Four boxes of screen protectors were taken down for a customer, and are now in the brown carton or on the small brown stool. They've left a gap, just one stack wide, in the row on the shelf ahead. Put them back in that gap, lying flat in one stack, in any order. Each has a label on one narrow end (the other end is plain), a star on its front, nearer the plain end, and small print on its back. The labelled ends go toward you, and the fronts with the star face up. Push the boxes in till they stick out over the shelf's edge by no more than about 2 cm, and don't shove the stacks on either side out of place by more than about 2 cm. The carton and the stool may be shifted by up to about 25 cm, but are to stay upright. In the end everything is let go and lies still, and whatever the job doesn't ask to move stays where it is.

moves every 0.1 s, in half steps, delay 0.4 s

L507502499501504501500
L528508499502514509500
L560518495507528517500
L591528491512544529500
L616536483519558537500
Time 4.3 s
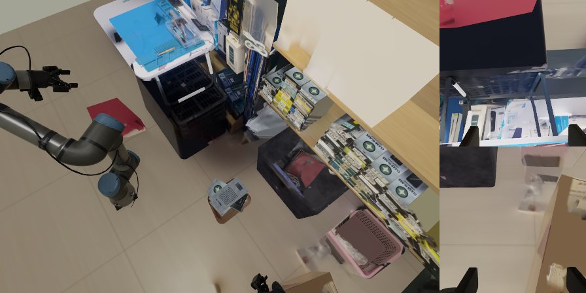C564 R548762236540586531559502419087 L330726452566555551441496581088

L635542474523572541500
L647548460529584544500
L650550446534594547500
L648552435540600550500
L642552425541604549500
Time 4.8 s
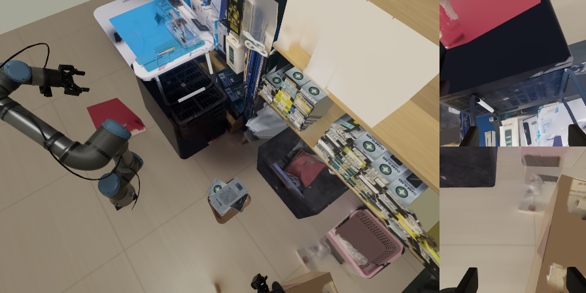C564 R548762236540586531559502419087 L350732450568565533476477594088

L632552417545608548500
L620548412547612544500
L607542410550612541500
L593534412549608537500
L581528414549604534500
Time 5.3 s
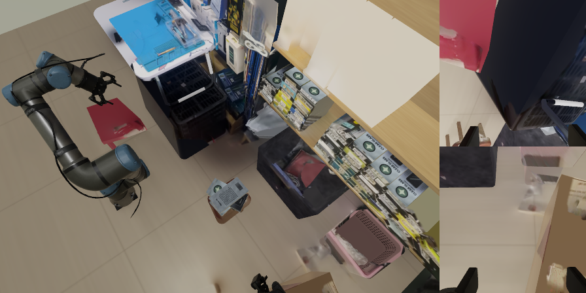C564 R548762236540586531559502419087 L379743437557582508550458576088

L568522420545598530500
L558516427542590527500
L549510435538578522500
L541506444534568518500
L531502454529556514500
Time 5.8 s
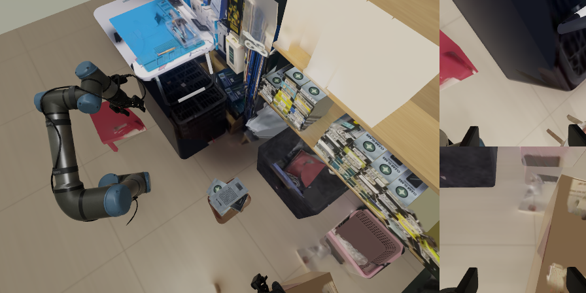C564 R548762236540586531559502419087 L401751418533594504594467494088

L520500466522542510500
L513500478514524506500
L506500492505510503500
hold
hold
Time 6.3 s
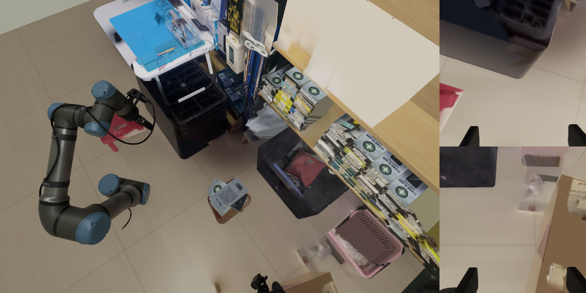C564 R548762236540586531559502419087 L411753404523596516576492436088

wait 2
L504502499501504499500
L514506504504512502500
L531514507507524505500
L550524511512536508500
L569534508516546509500
L591540502521558511500
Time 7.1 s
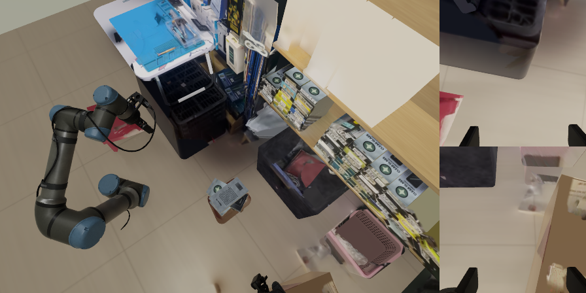C564 R548762236540586531559502419087 L412753403522596517573495431088

L611546489523566514500
L628554472528572513500
L642560449529576512500
L649562424532580509500
L652566397534582508500
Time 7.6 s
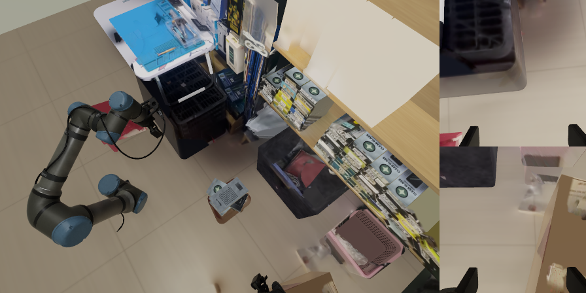C564 R548762236540586531559502419087 L426759404522595521546509412088

L648568368535582506500
L635568345535582503500
L618566323534580502500
L595564311534576499500
L572560304533570498500
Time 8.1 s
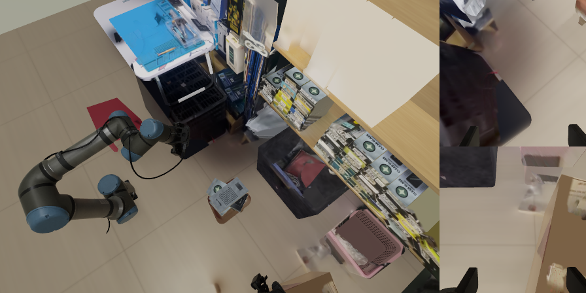C564 R548762236540586531559502419087 L459773389530591528487533407088

L548556310529564496500
L527548323524556494500
L511542343522548494500
L501534368519538494500
L496526402513528497500
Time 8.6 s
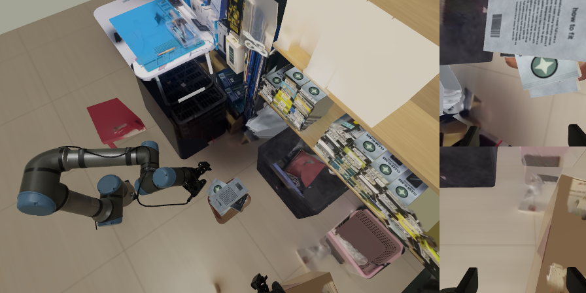C564 R548762236540586531559502419087 L482787349548583529440555442088

L495516440506518498500
L496508474503508500500
L499504493
hold
hold
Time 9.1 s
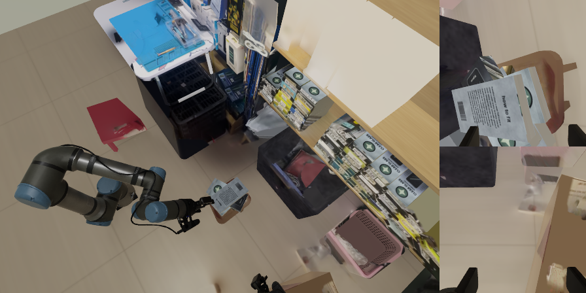C564 R548762236540586531559502419087 L484794318559577523428564472088

hold
hold
R497498505507502505460 L501502501502498493460
R491496511516504509460 L501504501503498489460
R488492519527508516460 L501510501508496482460
R485492522532508517473 L503512503511494479461
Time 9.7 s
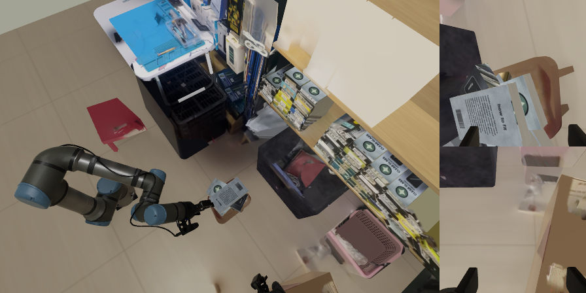C564 R548762236540586531559502419087 L484795316560577522428564474088

R484490525534510520488 L503514503514494474477
R482492524536510519500 L503514503514492471484
R483490526536510519500 L503516503514494471500
R482490524536508519500 L503516503514492471500
R483488523534508520500 L501516504516494473500
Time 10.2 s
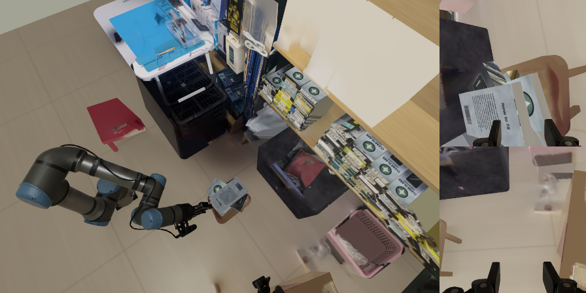C564 R545760240533583546553524419046 L484797317569566529438575476034

R483490523534510520500 L501516504514492471500
R484490525533510519500 L501516504514494474500
R485490522532508517500 L503514503513494475500
R489492515523506514500 L501510501509496484500
R491494514522506513500 L501510501508496482500
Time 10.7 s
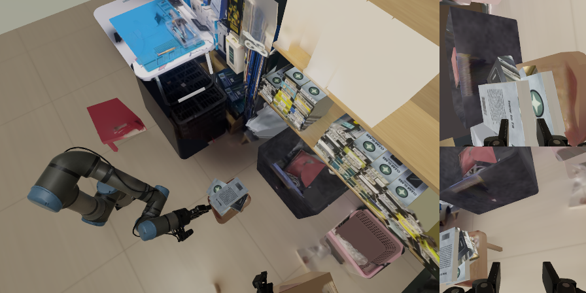C564 R541758245525573563543550425046 L485799318579547539456588482031

R491496514521506511500 L500508503507496483500
R489494515522506513500 L501510501510496481500
R492494509514504509500 L501504501506496489500
R494494508512504508500 L500506500506496489500
R495498510514504506500 L501504501505496490500
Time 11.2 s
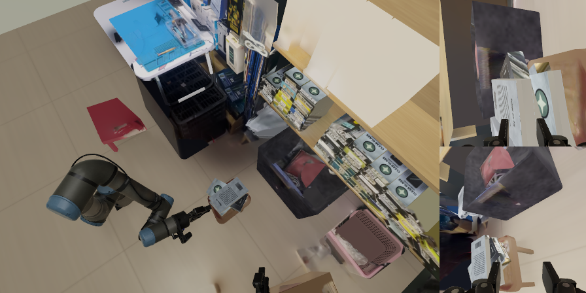C564 R538756249521561576532569435046 L486802318584530545473595488031

R494498511516504509500 L501508501506498486500
R492496509515504508500 L501506501506498489500
R495496507512502508500 L500506500505498490500
R495496507511502506500 L500504500503498492500
R495496507511502506500 L501504501503498492500
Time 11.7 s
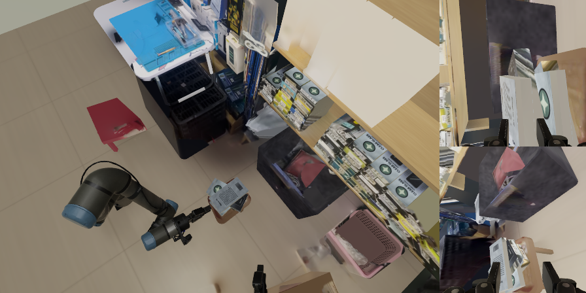C564 R536755252520551584524580445046 L486803319585517549484598493031

R495498507508504506500 L501504501505498493500
R495498507508502506500 L501504501503498495500
R495498507507502505500 L501502501503498495500
R497498505508502503500 L501502501
R498500504507502505500 L501502501503500495500
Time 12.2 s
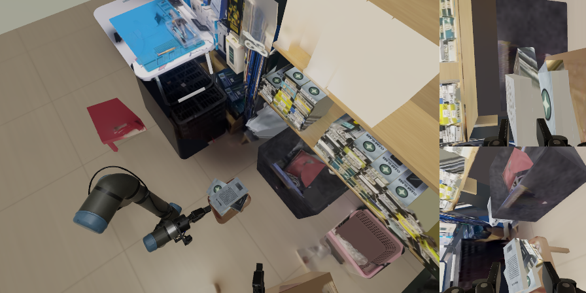C564 R535754254519545587519585451046 L486804319585510551491599495031

R497498505507502505500 L500504500
R498500504505502503500 L503504500502500496500
R498498504505502503500 L501502501502498496500
R497498503505502503500 L503502503
R496498504507502505500 L500502503502498496500
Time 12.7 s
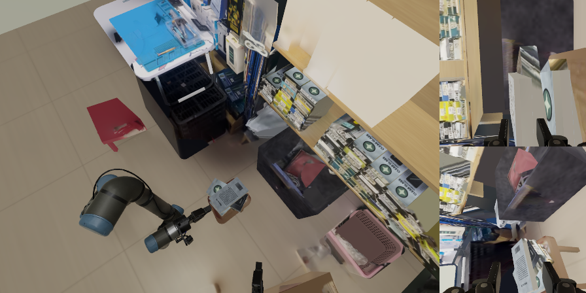C564 R534753255519541589515589456046 L487804319585506552495600497031

R497500505507502505500 L501502501503498497500
R497498505507500502500 L503502503502498496500
R497498505505500503500 L501504501502500496500
R497500503
hold
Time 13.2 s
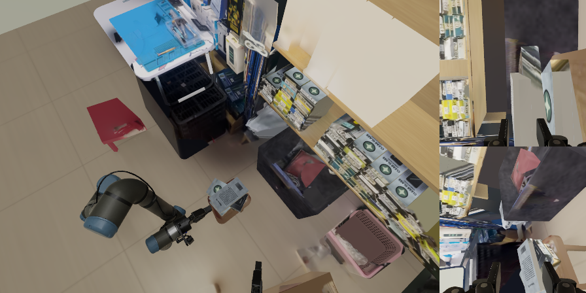C564 R534753256520537591512591461046 L487805320585502553498600499031

hold
hold
hold
R493500507500500506500 L511500506
R487498512497502511500 L518500511
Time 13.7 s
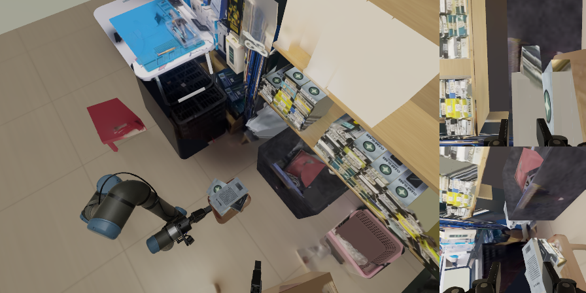C564 R533753256519535592510592463046 L487805320585500553500600500031

R479498519493502519500 L526500514
R476496518490502519500 L523500514
R475498520492500521500 L523500514
R475496520492500521500 L520502514
R476496521492500521500 L521502511
R475496520492502521500 L518502511
R473496521492502521500 L516500509
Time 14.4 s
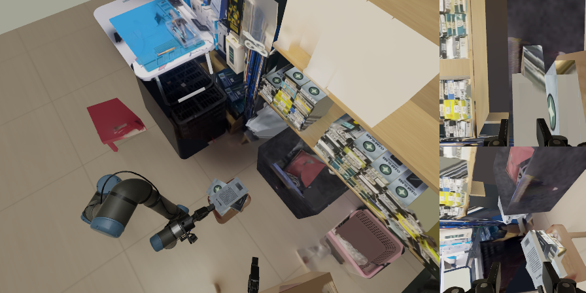C564 R530753259516541590500591459046 L491805322585500553500600500031

R473496521490502522500 L514502509
R473496521490500522500 L510500505501500501469
R475496520490500522500 L503500503501500501469
R475496520492500521500 L500500500500500500470
R476496521492502521500 L500498500500500500479
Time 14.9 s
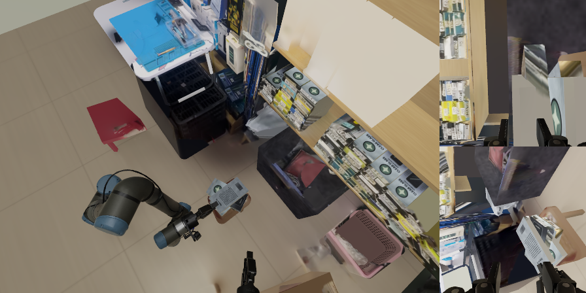C564 R524753264510549587484587453046 L495805325585500553500600500031

R476498521492502521500 L500498500500500500479
R476498521490502522500 L500498500500500500479
R478498520490500519500 L499486501
R479498516492500515500 L499474501
R484498515494500514500 L500466500
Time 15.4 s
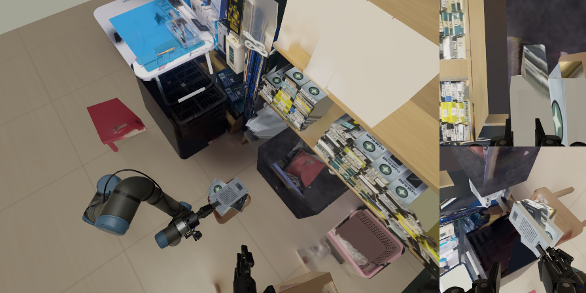C564 R518752269501556583470580447046 L496805325585501553499600500021

R490498509495500510500 L500478500
R491498508495500510500 L496478498506502498490
R488498508497500508500 L492476500510504496490
R485498513495502512500 L489466499513506494490
R487498512497500511500 L490472501510504496490
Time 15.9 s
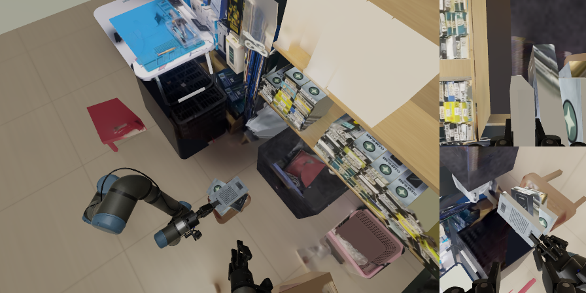C564 R514752272494560580460571443046 L496801325585500553500600500021

R487498512495500512500 L486474499517508493490
R485498513494500514500 L480478499523510490490
R485498513494502514500 L479480497525512489490
R482498516494502514500 L479484497526512490490
R479498516493500517500 L476484497529514490490
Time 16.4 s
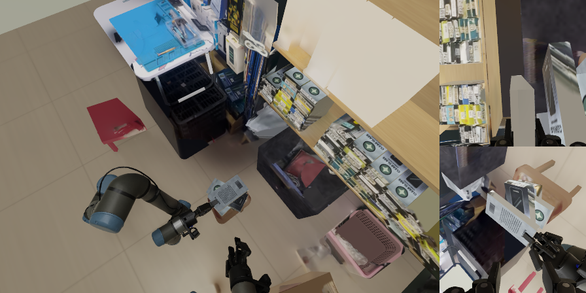C564 R511751275489562577454566440046 L494795325587493550503600508021

R484498515494500514500 L479488497525512492490
R484498515495500515500 L479488497525512492490
R482498516495502515500 L476488497528512489490
R482498513494500514500 L479490500526512490490
R482498513494500514500 L479490497525512489490
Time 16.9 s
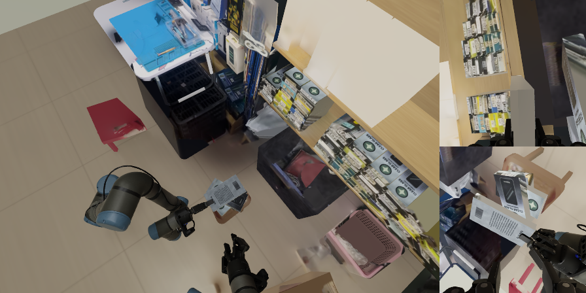C564 R507751278483564575447558438046 L489791324590477538513596526021

R481498514492500515500 L479486497526514490490
R484498515495502515500 L479488497525512492490
R484498515494500514500 L479488497525512492490
R484498515493500517500 L476486497528512489490
R484498515492500515500 L477488499525510489490
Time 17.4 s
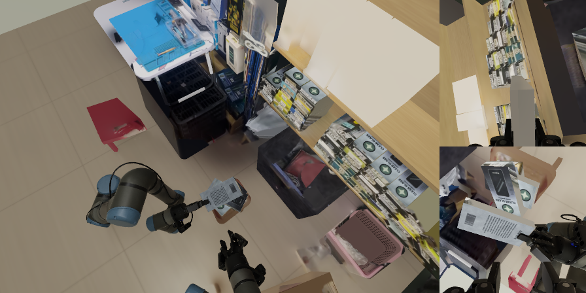C564 R503751281475566571440547436046 L484787324590462522526586544021

R482496513494502514500 L479488497526512490490
R481496514494500514500 L478488496526514490490
R484498515494500514500 L479490497525512492490
R484498515495500515500 L478488496525512489490
R481498514493502517500 L476486497526512487490
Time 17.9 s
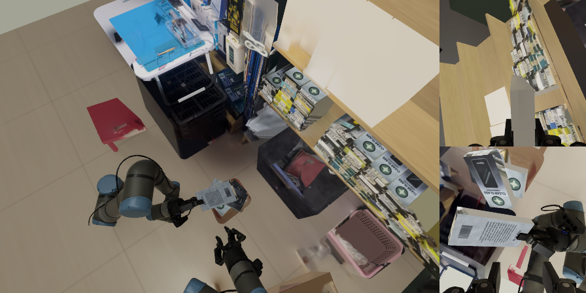C564 R500751284469566568435538434046 L479784323588453507535575556021

R482498513494502514500 L479488500526512490490
R484496515494500514500 L479488497525512492490
R482496516494500514500 L476486497526512490490
R484496515495500515500 L477486499525510489490
R482498513495500512500 L479488497523510490490
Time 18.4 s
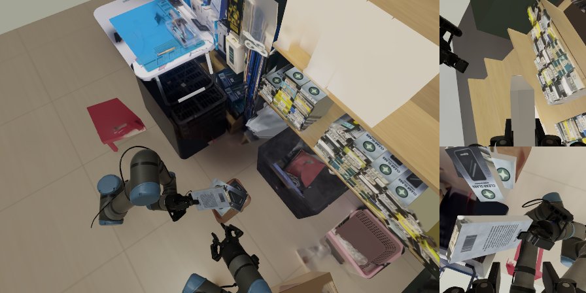C564 R495750287461565565430526433046 L474781322583446486549557566021

R485498510495500512500 L480488496520510490490
R485498513494500514500 L477486499523512490490
R490498509495502510500 L485490498516508494490
R490498509497500508500 L486492499514508495490
R490498509497500508500 L487494498513506494490
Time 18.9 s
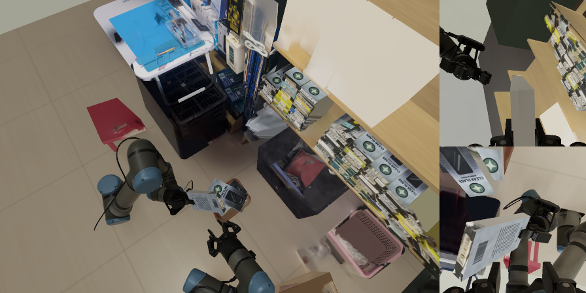C564 R492750290455564563429517432046 L470779322578444471557542570021

R490498509495500510500 L486490499517508493490
R490498509497502508500 L487492498516506494490
R490498506497500508500 L487492498513508494490
R491498508498500507500 L487494498512506495490
R493500507495500507500 L489494499512506495490
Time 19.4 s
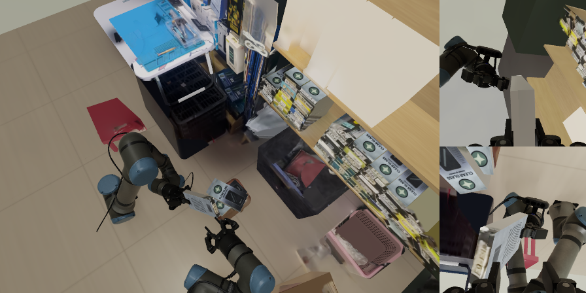C564 R489749292450562561427508432046 L466777321572445457564528571021

R494498505497502505500 L492494500510504496490
R494498505497500505500 L492494500509504495490
R494498505 L493494498507504496490
R494500505498500504500 L492496500507504496490
R496498504 L494496500506504498490
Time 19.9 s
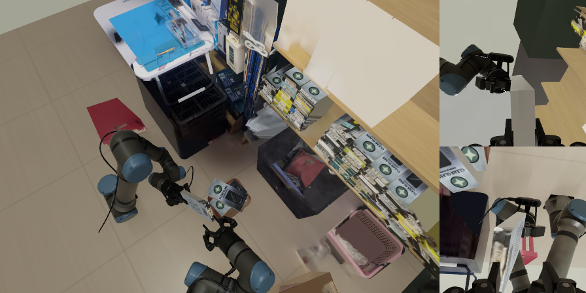C564 R487749294448561560426503432046 L463775321568447449568520570021

R496500504500500506500 L494496500506502498490
R496500504 L497496500506502498490
R496500504498500504500 L497498500506502498490
R498500504 L497498500
R497500505498500504500 L494498500504502499490
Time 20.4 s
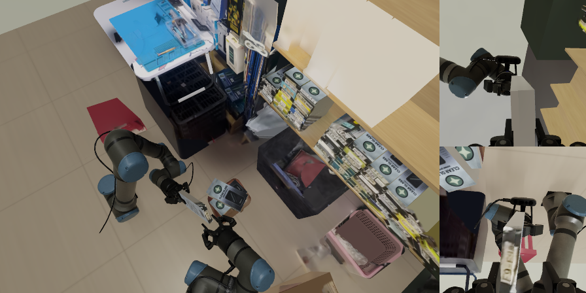C564 R486749294446560559426500433046 L462774321564448444571514569021

R496498504 L494498500
R496498504498500504500 L496498501506502498490
R497500503498500504500 L497498500
R496500504497500505500 L497496500506502498490
R496498504 L496498498
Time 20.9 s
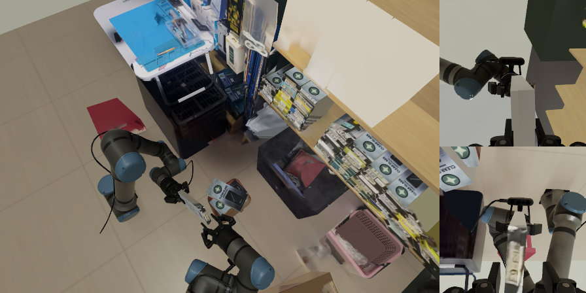C564 R485749295444559558426497432046 L461774320563449441572510568021

hold
hold
hold
hold
hold
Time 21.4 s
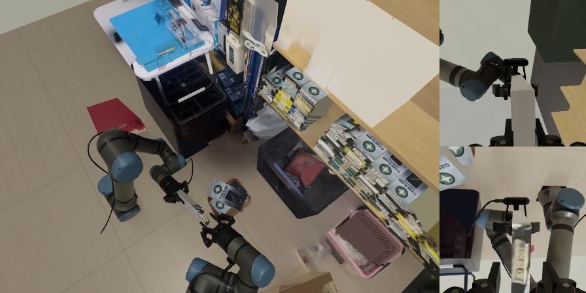C564 R484749296442558558426494432046 L460773320562450439573507568021

R494506505
R488512511
R484518515499502501500
R485518516
R485518516
R484518515
R484520515
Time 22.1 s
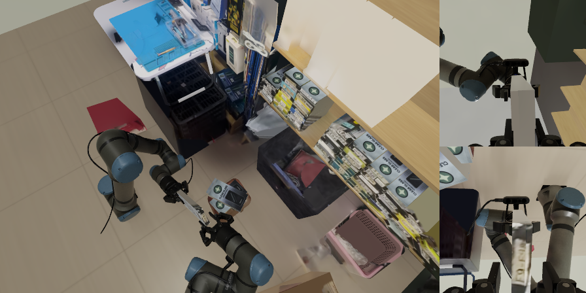C564 R483750298442558558426494433046 L460773320562450439573507568021

R484518515
R491512511501500501460
R496506504501500501460
R500502500500500500460
R501500499500500500468
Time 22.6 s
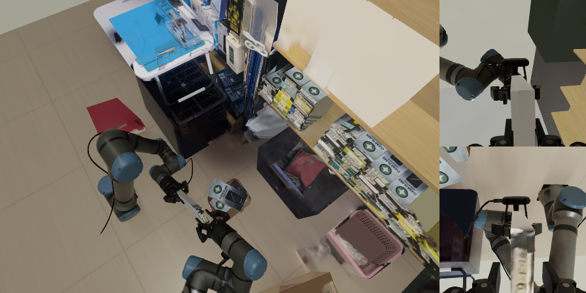C564 R479753301442558558426493433046 L460773320562450439573507568021

R501500499500500500478
R501500499500500500478
R500500500500500500478 L500500500501502499516
L500498500501502499516
R503498497 L500498500501500499516
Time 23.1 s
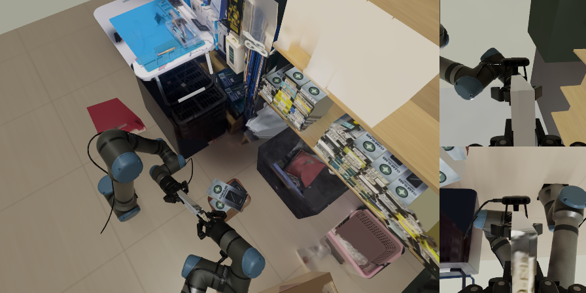C564 R478754302442557558426493433021 L460773320561450439573507568021

R504496496 L500500500500500500509
R509492492
R511484488
R512484487
R511484488
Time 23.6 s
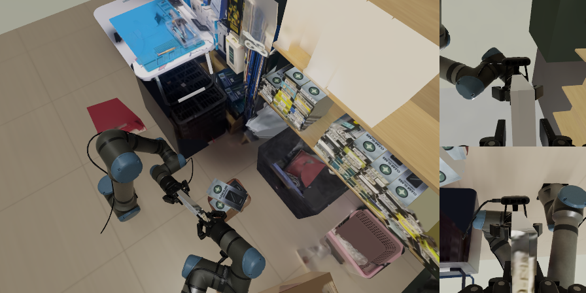C564 R478754301442557558426493433021 L460773320561450438573506568037

R510486491
R510486491
R509488492
R506490492
R506490492
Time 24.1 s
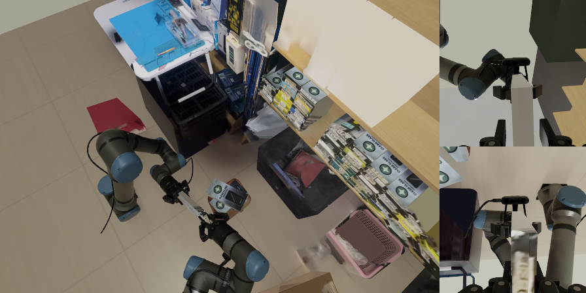C564 R481752299442557558426493433021 L460773320561450438574506567037

R505490493
R506490495
R503492495
R504492496
R503492495
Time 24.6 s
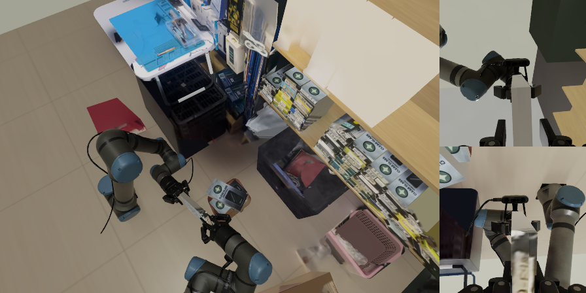C564 R483750297442557558426493433021 L460773320561450438574506567037

R504492496
R504494496
R503494497
R503494497
R503496497
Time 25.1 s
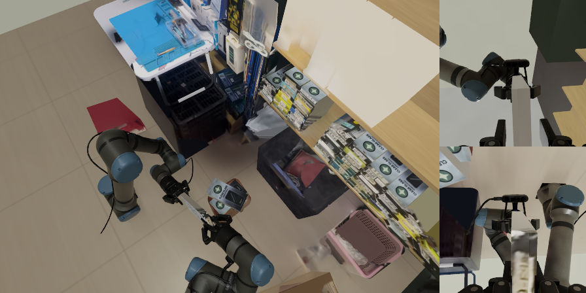C564 R483748297442557558426493433021 L460773320561450438574506567037

R503496497
R503496497
R502494496
R502494496
R503494497
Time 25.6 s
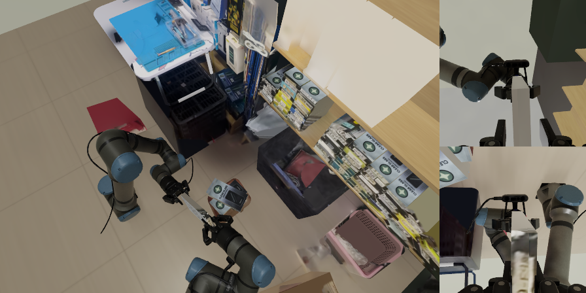C564 R484747296442557558426493433021 L460773320561450438574506567037

R503494497
R503496497
hold
hold
hold
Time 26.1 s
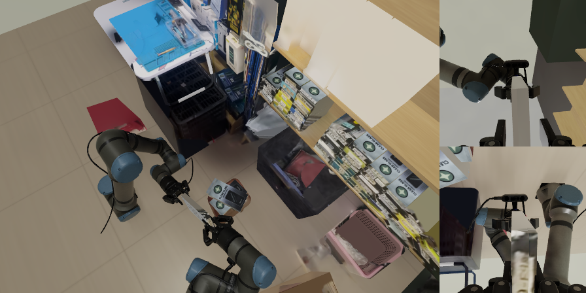C564 R485746295442557558426493433021 L460773320561450438574506567037

hold
R503500503500500497490
R513506515503500492490
R528514531508502482490
R544524552513502472490
R559528566516502464490
R573532582518502457490
R587528594523504450490
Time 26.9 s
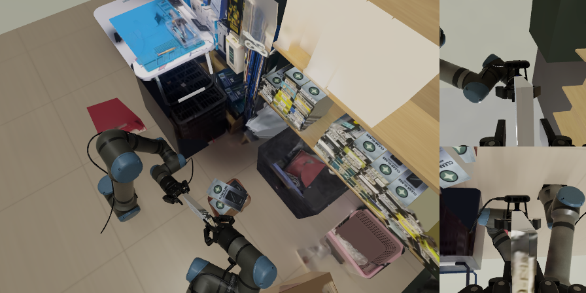C564 R486746297444558559426496433021 L460773320561450438574506567037

R596526605526508445490
R606520610528510441490
R613514611528512438490
R617506610526514436490
R616494606528518435490
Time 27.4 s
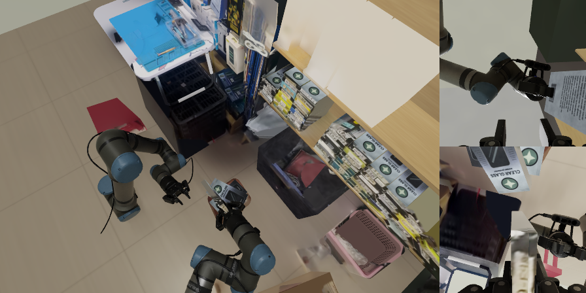C564 R504753316468564570429533438021 L460773320561450438574506567037

R613486597528522438490
R610480587529524439490
R605476573527526444490
R596472559524528446490
R585472542524530452490
